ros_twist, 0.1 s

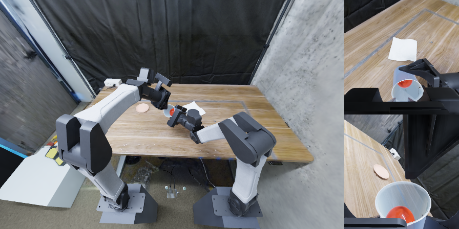R 449 30 111, 70 71 -8, 54 -45 71, 66. L 412 82 189, 49 -55 -67, -75 -66 0, 23. Camera -57 23 636, 68 2 -73, 3 -100 0

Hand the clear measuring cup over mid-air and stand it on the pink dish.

right_twist: {linear: {x: -0.010, y: 0.016, z: -0.002}, angular: {x: 0.45, y: 0.52, z: 0.03}}
right_gripper: {position: 0.055}
left_twist: {linear: {x: 0.103, y: -0.042, z: 0.020}, angular: {x: 0.00, y: 0.00, z: 0.00}}
left_gripper: {position: 0.029}
